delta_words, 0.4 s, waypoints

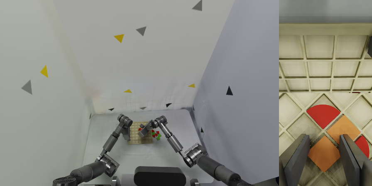R 11 1237 606, -29 91 29, 66 -3 75, 27. L -106 1244 570, 14 99 1, -6 0 100, 80. Camera 1262, -1 76 65, 100 1 0

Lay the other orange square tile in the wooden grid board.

R down 1 away 1 tipaway 0 close 3 L right 0 tipaway 0 open 1
